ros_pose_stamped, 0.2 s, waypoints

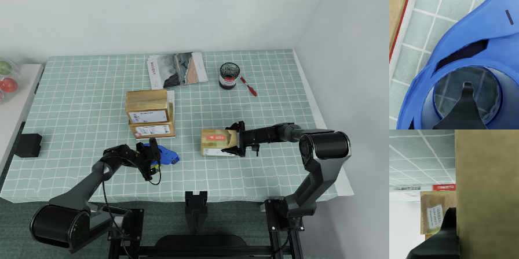R 269 -99 74, 12 86 -50, -99 14 0, 75. L 200 186 46, 17 -35 -92, -96 -28 -7, 60. Camera -92 46 891, 46 -3 -89, -5 -100 1
right_pose: {position: {x: 0.2688, y: -0.0990, z: 0.0739}, orientation: {x: -0.568, y: 0.652, z: 0.330, w: 0.378}}
right_gripper: {position: 0.0748}
left_pose: {position: {x: 0.1997, y: 0.1857, z: 0.0459}, orientation: {x: 0.780, y: -0.593, z: 0.180, w: 0.091}}
left_gripper: {position: 0.0600}

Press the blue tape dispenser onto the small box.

right_pose: {position: {x: 0.3193, y: -0.0793, z: 0.1146}, orientation: {x: -0.529, y: 0.683, z: 0.305, w: 0.400}}
right_gripper: {position: 0.0518}
left_pose: {position: {x: 0.2084, y: 0.1866, z: 0.0530}, orientation: {x: 0.779, y: -0.591, z: 0.195, w: 0.079}}
left_gripper: {position: 0.0631}
